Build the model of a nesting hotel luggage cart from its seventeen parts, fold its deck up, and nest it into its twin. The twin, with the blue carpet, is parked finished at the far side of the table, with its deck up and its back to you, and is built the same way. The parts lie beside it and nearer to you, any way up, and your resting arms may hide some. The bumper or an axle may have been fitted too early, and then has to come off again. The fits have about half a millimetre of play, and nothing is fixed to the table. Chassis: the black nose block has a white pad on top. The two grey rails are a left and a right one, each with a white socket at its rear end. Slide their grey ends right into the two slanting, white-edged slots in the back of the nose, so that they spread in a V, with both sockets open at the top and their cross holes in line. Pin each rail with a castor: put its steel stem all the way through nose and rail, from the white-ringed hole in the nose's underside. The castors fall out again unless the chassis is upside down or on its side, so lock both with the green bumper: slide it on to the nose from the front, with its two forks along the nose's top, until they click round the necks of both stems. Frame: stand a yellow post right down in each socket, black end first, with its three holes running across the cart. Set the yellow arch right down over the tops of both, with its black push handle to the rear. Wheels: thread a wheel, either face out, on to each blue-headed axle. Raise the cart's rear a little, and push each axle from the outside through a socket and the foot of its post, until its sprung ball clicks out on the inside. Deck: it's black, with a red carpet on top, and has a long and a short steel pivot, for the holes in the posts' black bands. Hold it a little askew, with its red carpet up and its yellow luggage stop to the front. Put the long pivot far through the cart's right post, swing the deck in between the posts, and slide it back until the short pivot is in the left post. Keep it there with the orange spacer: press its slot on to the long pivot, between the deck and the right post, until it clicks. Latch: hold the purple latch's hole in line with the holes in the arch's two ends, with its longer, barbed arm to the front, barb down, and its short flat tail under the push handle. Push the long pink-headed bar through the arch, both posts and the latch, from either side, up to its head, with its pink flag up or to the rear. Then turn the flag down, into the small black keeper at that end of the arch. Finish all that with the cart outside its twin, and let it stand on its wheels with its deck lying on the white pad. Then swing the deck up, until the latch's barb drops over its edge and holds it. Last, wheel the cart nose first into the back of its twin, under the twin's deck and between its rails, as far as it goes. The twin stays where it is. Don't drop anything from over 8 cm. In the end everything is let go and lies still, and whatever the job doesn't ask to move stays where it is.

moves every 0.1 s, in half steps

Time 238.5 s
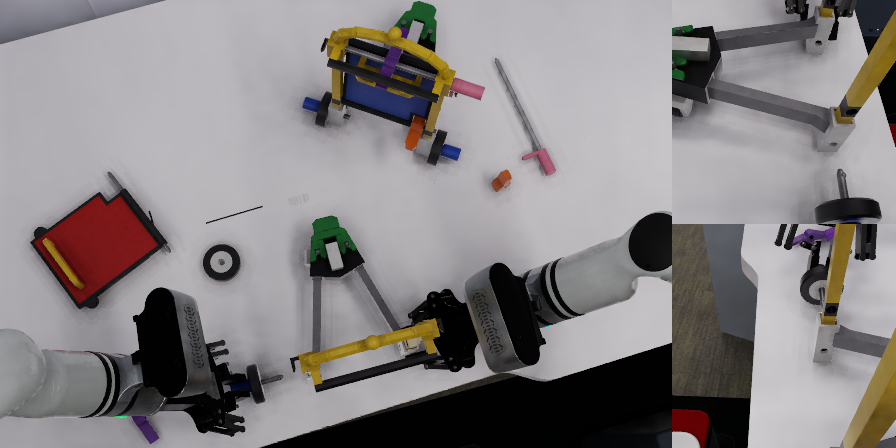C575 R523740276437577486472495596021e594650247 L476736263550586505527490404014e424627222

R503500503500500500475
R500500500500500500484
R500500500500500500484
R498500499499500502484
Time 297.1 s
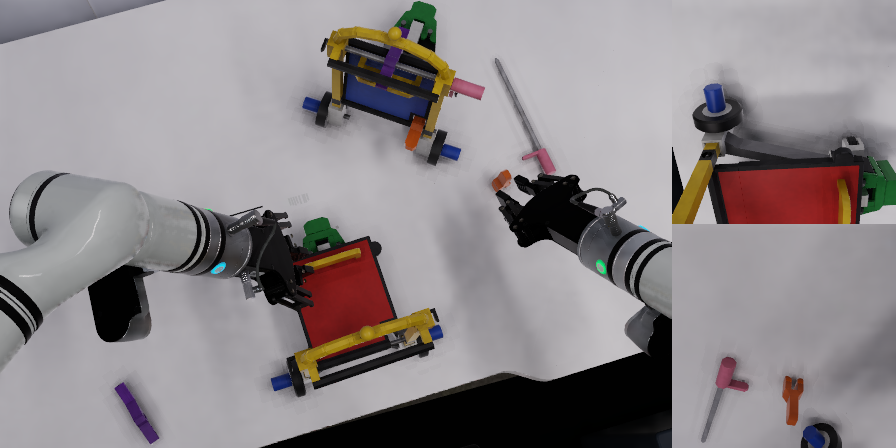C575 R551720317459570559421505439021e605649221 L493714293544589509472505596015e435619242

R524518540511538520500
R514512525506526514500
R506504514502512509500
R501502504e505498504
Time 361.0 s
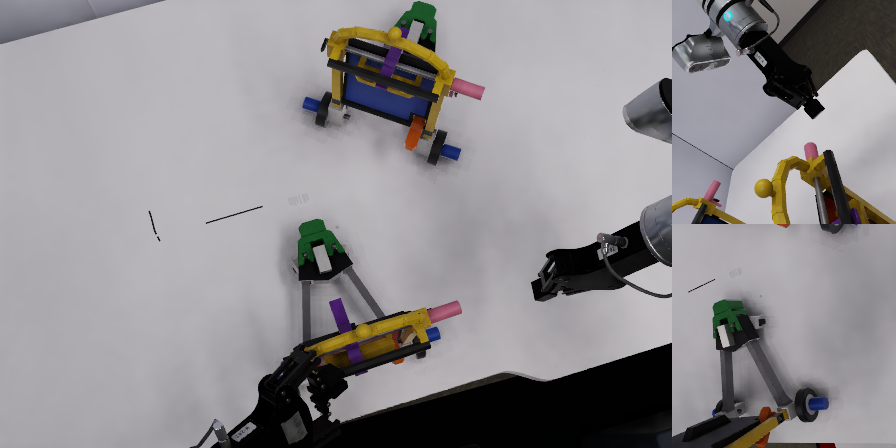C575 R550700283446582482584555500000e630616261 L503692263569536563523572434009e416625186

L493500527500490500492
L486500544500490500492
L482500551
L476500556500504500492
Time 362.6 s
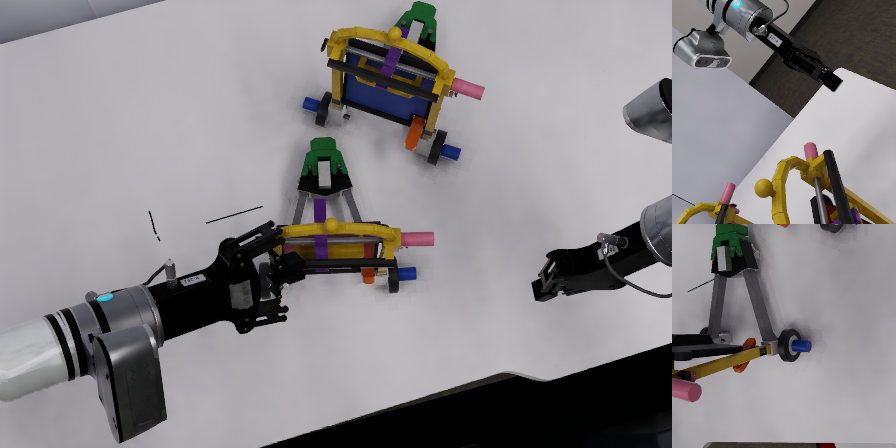C575 R550700283446582481584555500000e630617261 L494692289585536539501572430009e420619226

L498498506
hold
L497498503
L497498503
L497500503
L497500503
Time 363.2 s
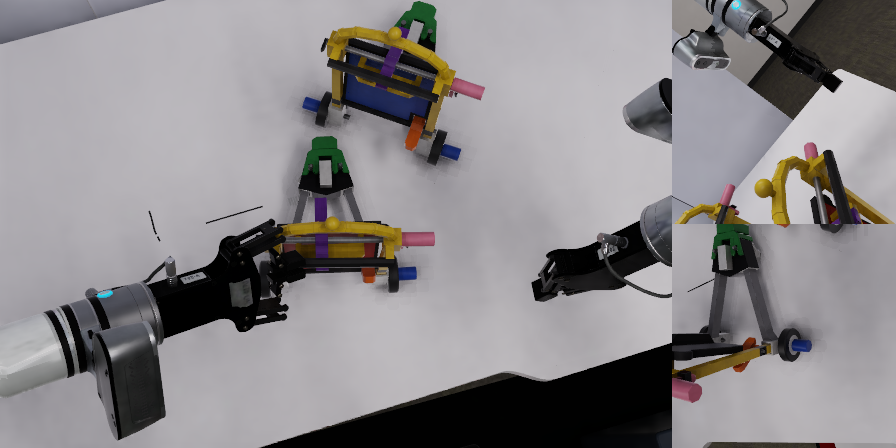C575 R550700283446582481584555500000e630617261 L494692289585536538501572430009e420619226

hold
hold
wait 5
L502498501500500500514
L502498501500500500512
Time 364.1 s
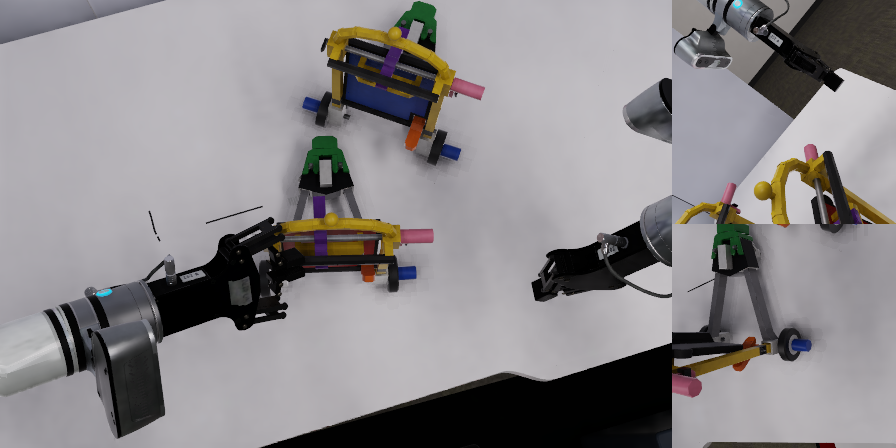C575 R550700283446582481584555500000e630617261 L494692289585536538501572430014e421619227

L500500500500500500509
L496504499
L498504499
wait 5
L484492491
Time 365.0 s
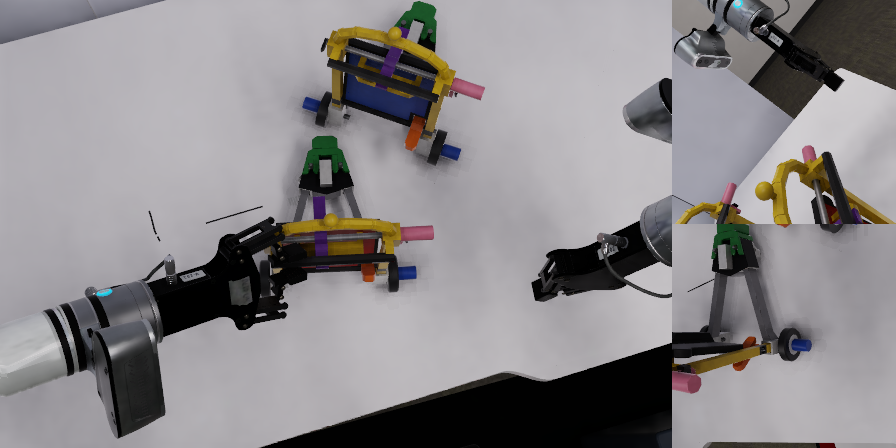C575 R550700283446582481584555500000e630617261 L494691289585536538501572430019e420618226

L467486485
L451482480499498502500
L449480475499498504500
L469482477498488516500
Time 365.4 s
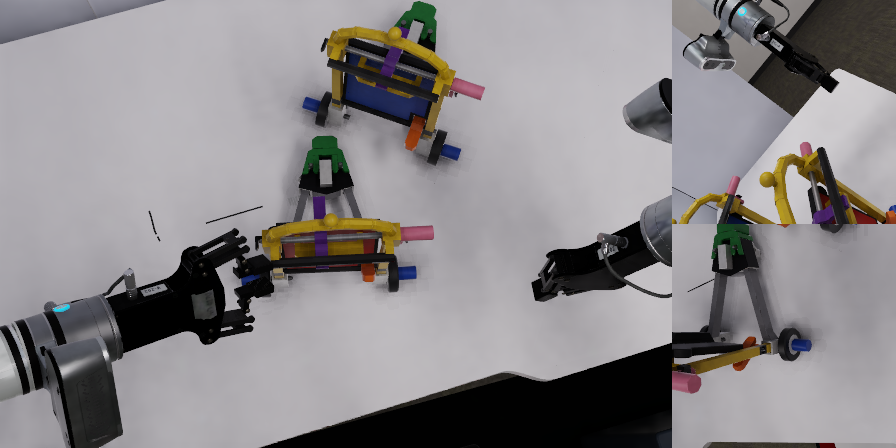C575 R550700283446582481584555500000e630617261 L486688285583538540501571430019e415613221

L491484481495476526500
L504484485493466533500e455438423
L503490488493458540500
L506492487499462535500
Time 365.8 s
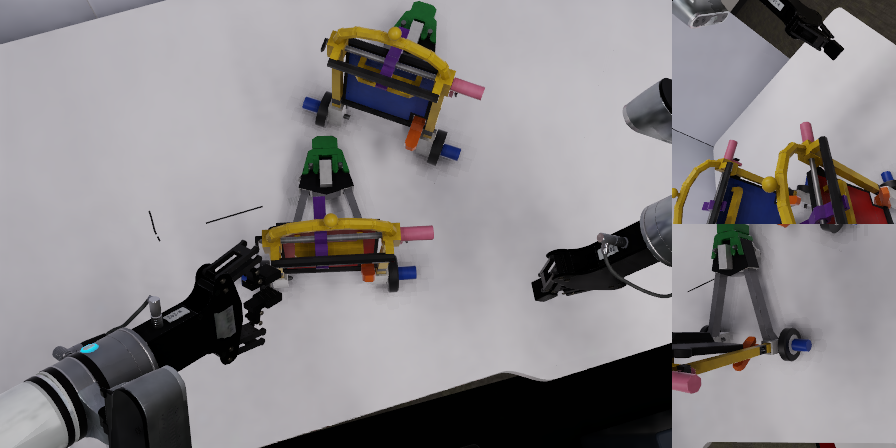C575 R550700283446582481584555500000e630617261 L488684283563555555501570429019e408605208

L504496485498464529500
L509508496497474518500
L515518513499484510500e537588473
L517522521501494504500e534570491
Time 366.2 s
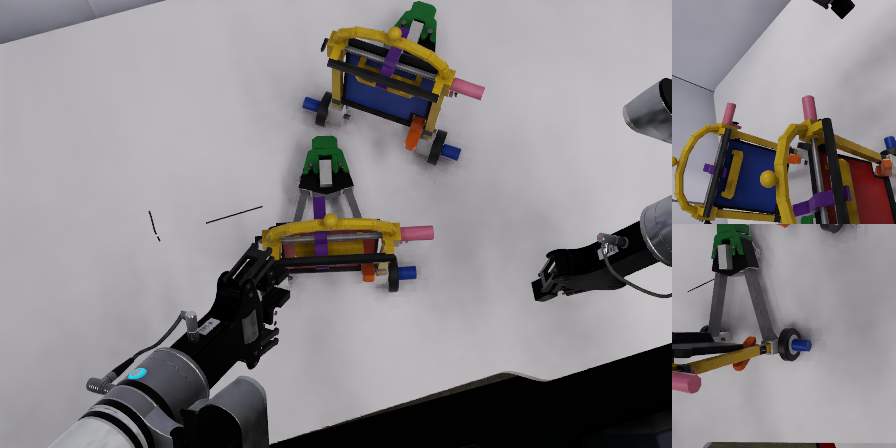C575 R550700283446582481584555500000e630617261 L490686283546562564503571429019e412619198

L522522517497496497500
L509514513
L505502505
hold
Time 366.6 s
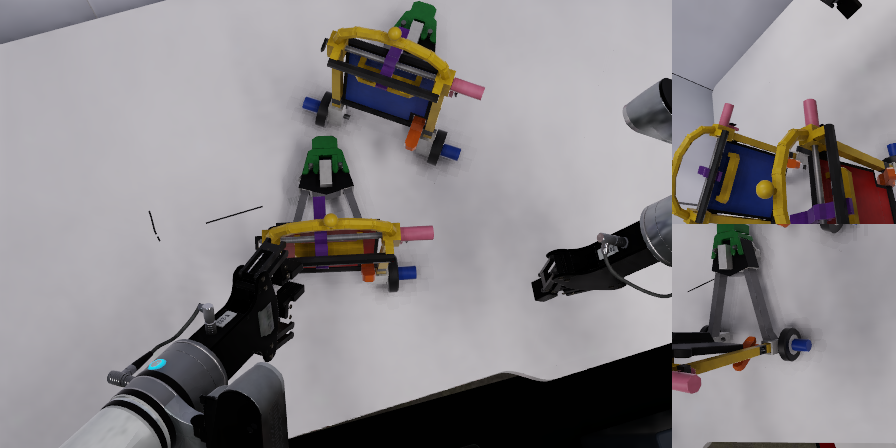C575 R550700283446582481584555500000e630617261 L492688285546562564505570429019e415624199

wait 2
L506510510
L512518518
L516518519500500500495
L516516517500500500495e521530506
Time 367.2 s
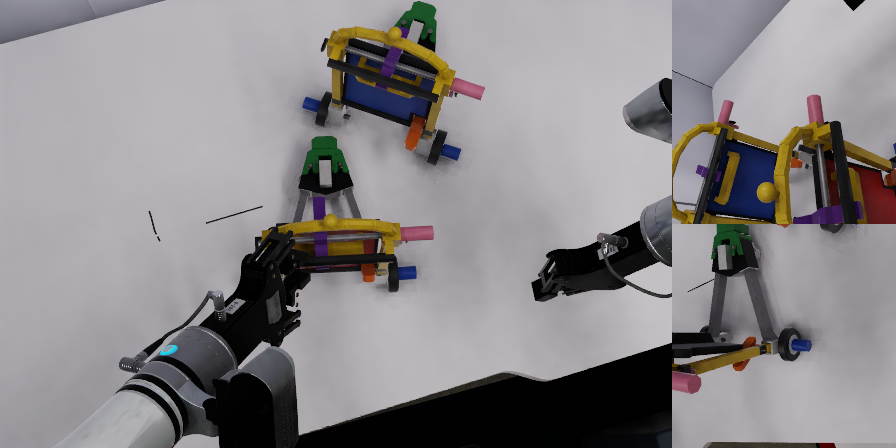C575 R550700283446582481584555500000e630617261 L494691289546562564504570429017e416627201

L510510509e516522500
L506504500
L501502498500500500485
L500502500500500500485
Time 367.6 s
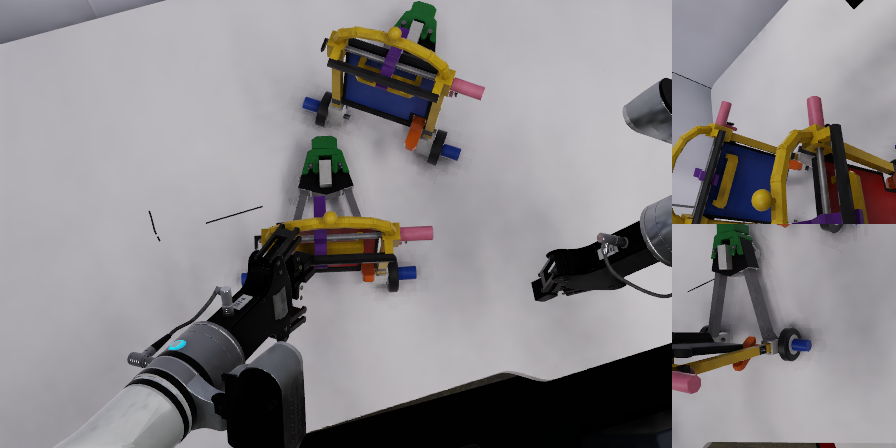C575 R550700283446582481584555500000e630617261 L495692289546562564504570429008e418629201

L500500500500500500492
L501500498500500500492
L501500498500500500492
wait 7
L498500508500506500492
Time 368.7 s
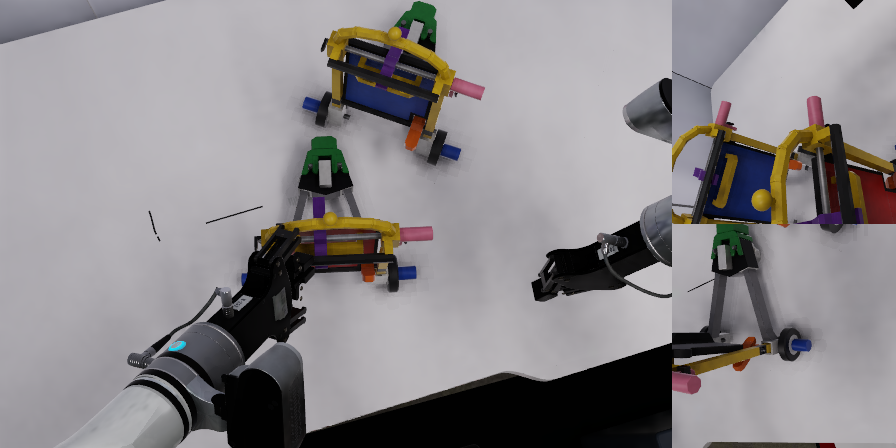C575 R550700283446582481584555500000e630617261 L495692289546562564504570429008e418628202

L496500513500512500492
L493498519500516500492
L493498517500520500492
L494498515500522500492
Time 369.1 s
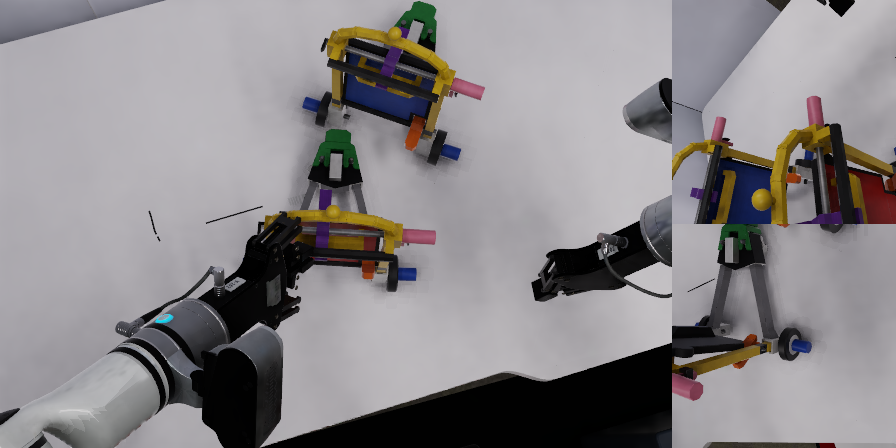C575 R550700283446582481584555500000e630617261 L495692292554562557495570429008e414618213

L492498514499520502492
L492498514501516502492
L492498512502512501492
L495498509500510500492
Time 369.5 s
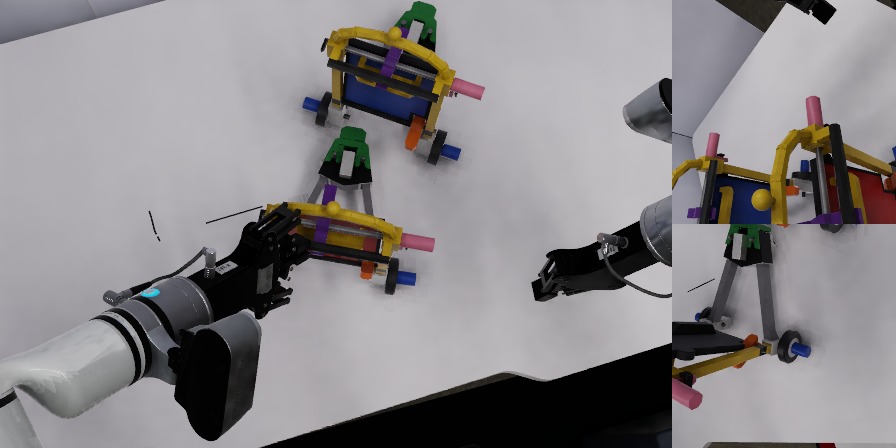C575 R550700283446582481584555500000e630617261 L494692293560562551487570430008e414605225

L495498509500510500492
L496498507502508501492
L496498507502506501492
L498498506500506500492
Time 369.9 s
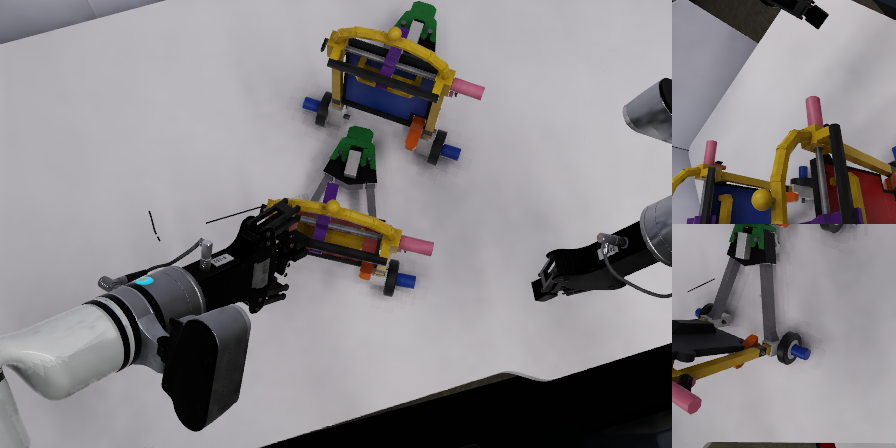C575 R550700283446582481584555500000e630617261 L494692294563562547484570431008e416601230

L498498506
L498498506502506501492
L496498505
L499498504501506502492
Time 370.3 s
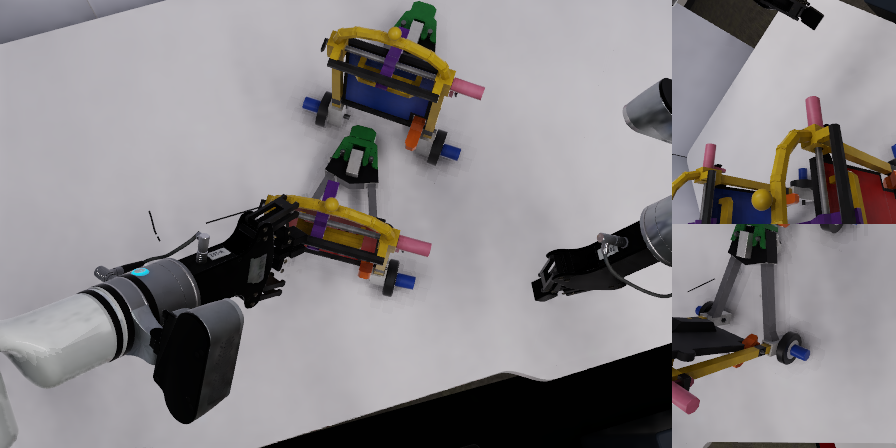C575 R550700283446582481584555500000e630617261 L494692295564562546481570431008e417599232

L501498504500506500492
L498498506502510501492
L500498506502510501492
L501498502502506501492
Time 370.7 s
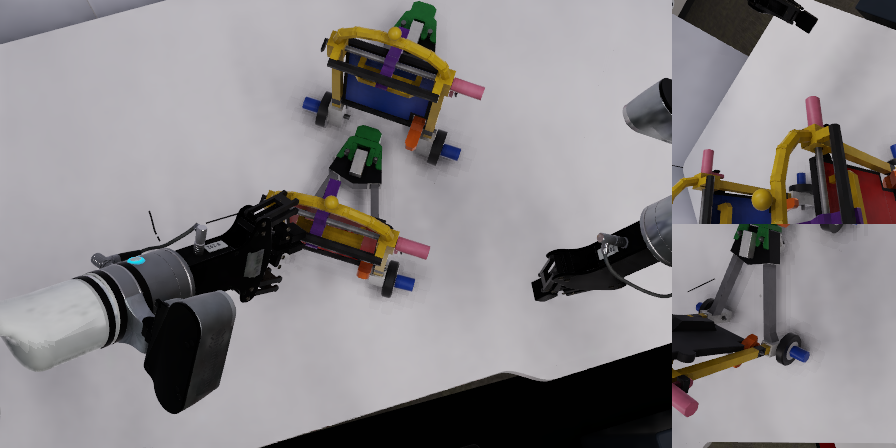C575 R550700283446582481584555500000e630617261 L493692295566562542478570432008e418599233

hold
hold
hold
hold
L505498514500504500492
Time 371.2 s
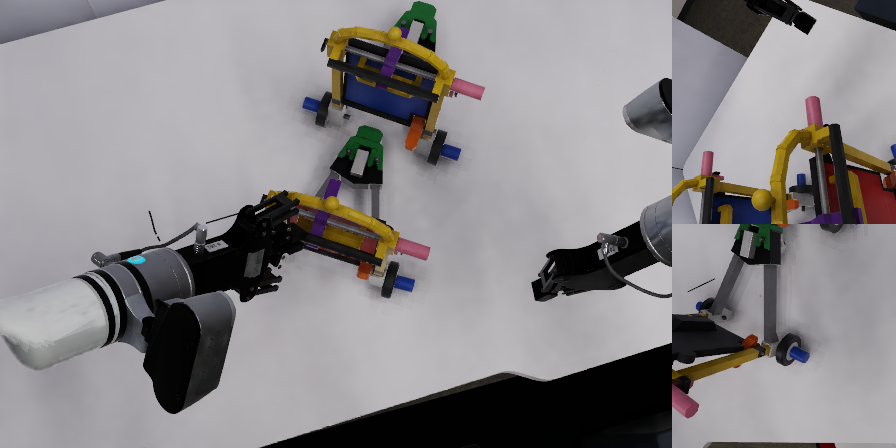C575 R550700283446582481584555500000e630617261 L493692296566562542477570432008e418599234

L507498527500508500492
L511498536502510501492
L515498537502508501492
L516498540
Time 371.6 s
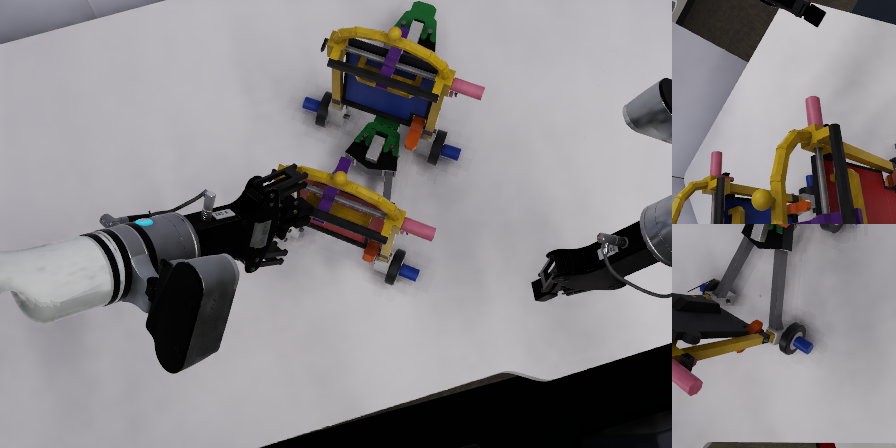C575 R550700283446582481584555500000e630617261 L495692303568562539474570434008e423600239

L516500540
L516500540
L516498538
L514498533
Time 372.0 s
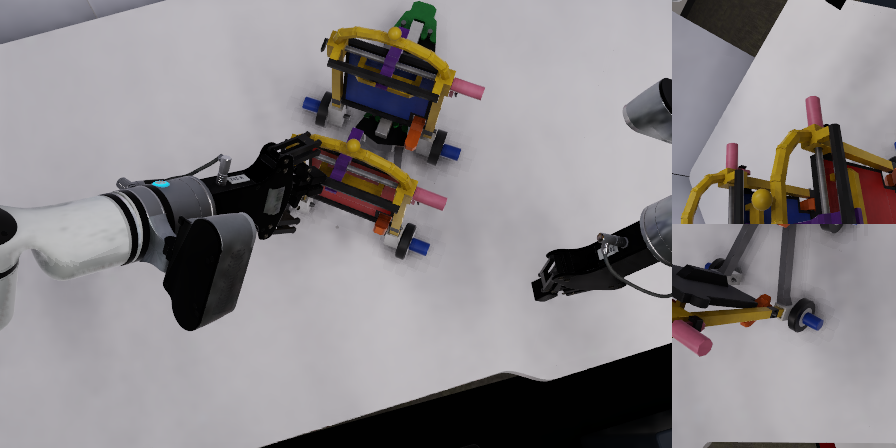C575 R550700283446582481584555500000e630617261 L498692310568562539474570434008e428602243

L511498526
L506498514
L503498505
hold
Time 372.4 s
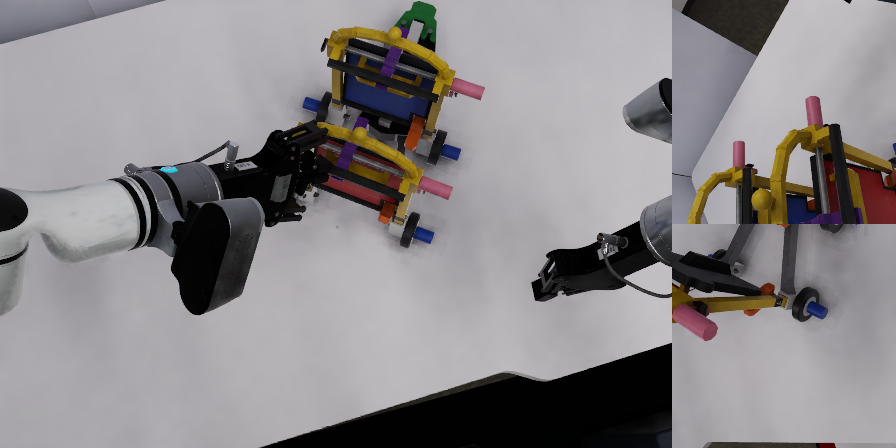C575 R550700283446582481584555500000e630617261 L499692312568562539473570434008e430603245

hold
hold
hold
L502500507500496500492
L504500509500494500492
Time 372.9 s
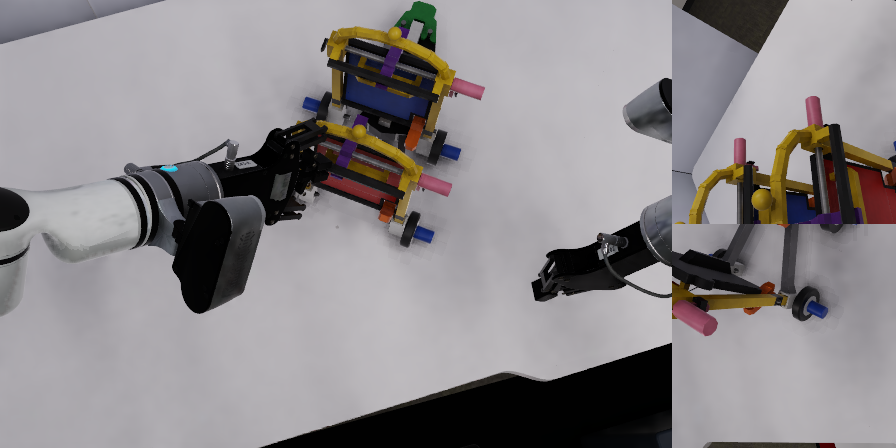C575 R550700283446582481584555500000e630617261 L499692313568562540474570434008e430603245

L507498512500492500492
L506498514500494500492
L506498516
L506500516
